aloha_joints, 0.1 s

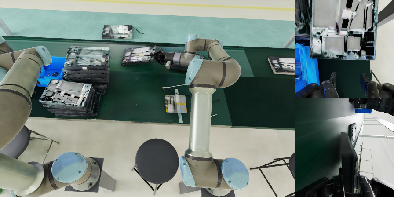R joints 87 -27 49 18 23 -131, 777 12 63, 35 91 -25, 2 25 97, 23. L joints 112 -88 110 -113 -90 -63, 395 634 175, 0 0 -100, -100 8 0, 49. Camera -110 32 927, 52 0 -85, 3 -100 2
[1.960, -1.533, 1.915, -1.967, -1.576, -1.092, 0.56, 1.525, -0.470, 0.850, 0.312, 0.405, -2.286, 0.26]

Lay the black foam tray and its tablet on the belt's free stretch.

[1.960, -1.533, 1.915, -1.967, -1.576, -1.092, 0.57, 1.531, -0.450, 0.804, 0.411, 0.437, -2.342, 0.52]
